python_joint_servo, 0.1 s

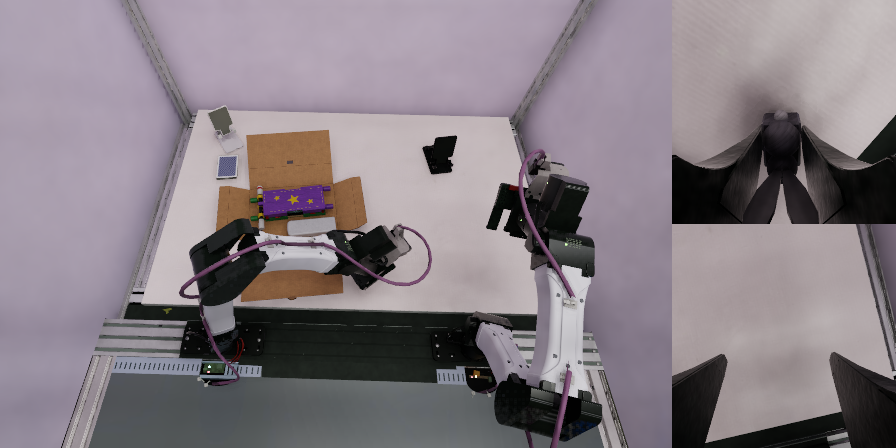R joints -13 49 59 -49 0 -1, 237 -360 232, 76 -16 -62, -21 -98 0, 83. L joints -66 103 63 -20 -3 -6, 169 -51 26, 25 -43 -87, -85 -52 1, 30. Camera -187 29 930, 49 1 -87, 3 -100 0
right.servo_j([-0.227, 0.847, 1.025, -0.857, -0.008, -0.011])
right.gripper.move(0.083)
left.servo_j([-1.149, 1.793, 1.097, -0.345, -0.047, -0.108])
left.gripper.move(0.030)

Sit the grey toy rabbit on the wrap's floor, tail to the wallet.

right.gripper.move(0.084)
left.servo_j([-1.150, 1.788, 1.104, -0.367, -0.044, -0.110])
left.gripper.move(0.000)
